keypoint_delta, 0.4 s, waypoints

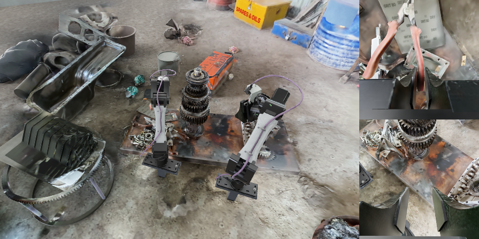R 294 649 676, -46 46 76, 85 0 52, 41. L -126 954 1107, -31 88 37, 75 -1 66, 13. Camera 1095, 1 72 70, 100 -1 0

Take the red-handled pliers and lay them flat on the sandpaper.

R500500500496499498504499502 L532596561388440486420439493
